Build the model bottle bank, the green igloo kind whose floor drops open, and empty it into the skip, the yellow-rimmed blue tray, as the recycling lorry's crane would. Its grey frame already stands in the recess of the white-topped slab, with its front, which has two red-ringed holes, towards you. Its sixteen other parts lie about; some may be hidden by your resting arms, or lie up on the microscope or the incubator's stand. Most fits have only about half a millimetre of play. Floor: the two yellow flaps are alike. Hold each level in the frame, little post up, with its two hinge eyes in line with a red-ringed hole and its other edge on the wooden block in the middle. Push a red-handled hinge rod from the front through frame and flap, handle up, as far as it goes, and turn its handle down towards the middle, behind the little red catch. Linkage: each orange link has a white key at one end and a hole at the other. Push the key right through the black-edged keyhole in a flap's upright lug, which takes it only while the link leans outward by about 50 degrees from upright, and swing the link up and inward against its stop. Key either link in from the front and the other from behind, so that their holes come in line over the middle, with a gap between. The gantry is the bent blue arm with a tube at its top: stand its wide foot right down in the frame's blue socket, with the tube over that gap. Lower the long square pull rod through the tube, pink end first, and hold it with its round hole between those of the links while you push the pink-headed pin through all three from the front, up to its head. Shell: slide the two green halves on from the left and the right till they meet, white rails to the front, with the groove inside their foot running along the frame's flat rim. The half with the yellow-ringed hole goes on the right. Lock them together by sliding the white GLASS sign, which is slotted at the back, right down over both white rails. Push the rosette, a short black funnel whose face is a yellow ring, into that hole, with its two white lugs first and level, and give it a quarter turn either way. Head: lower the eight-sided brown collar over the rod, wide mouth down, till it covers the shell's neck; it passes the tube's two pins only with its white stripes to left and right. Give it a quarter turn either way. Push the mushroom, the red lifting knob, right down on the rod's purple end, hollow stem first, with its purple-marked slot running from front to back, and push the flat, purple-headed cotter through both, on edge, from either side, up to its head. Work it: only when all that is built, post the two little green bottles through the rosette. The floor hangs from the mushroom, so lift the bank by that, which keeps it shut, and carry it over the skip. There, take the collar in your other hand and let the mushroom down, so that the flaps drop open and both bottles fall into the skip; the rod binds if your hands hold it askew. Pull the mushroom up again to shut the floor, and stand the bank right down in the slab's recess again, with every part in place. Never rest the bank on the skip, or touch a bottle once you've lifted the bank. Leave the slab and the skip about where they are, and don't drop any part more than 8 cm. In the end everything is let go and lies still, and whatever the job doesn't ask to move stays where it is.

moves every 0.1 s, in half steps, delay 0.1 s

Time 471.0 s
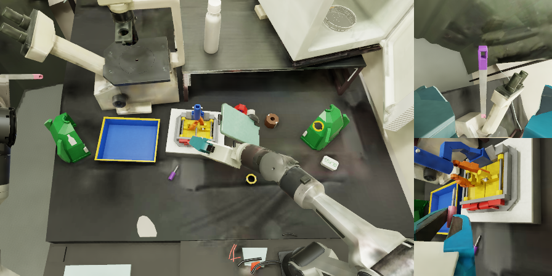C562 R501681346446566553576565498009 L389621351442548566516427567009

L501492498
L501492498
L501492498
L501492498
L537486527498514511500
L574478555493528524500
L606476572490538531500
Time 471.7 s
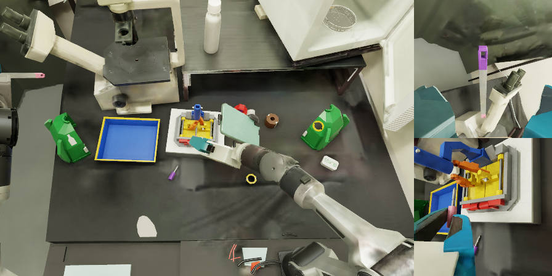C562 R501681346446566553576565498009 L392620353444547568520428566009

L619482578488542535500
L623488571488542535500
L626488563491542534500
L628490555492540535500
